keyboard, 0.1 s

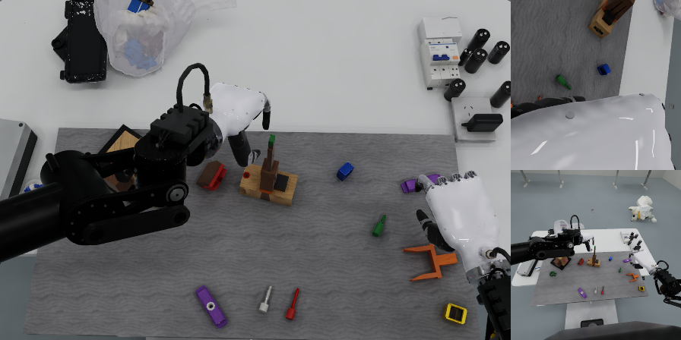R 258 781 248, -49 77 41, -16 -54 83, 29, tips -56 113 185, -63 167 204, -63 120 151, -83 124 141, -103 129 132. L 9 721 330, 52 84 -13, 29 -3 96, 37, tips 36 110 188, 38 182 198, 43 127 147, 64 131 139, 85 135 132. Camera 977, 0 93 36, 100 0 0

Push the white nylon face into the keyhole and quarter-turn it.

R> z3 L> a10 j1 z14
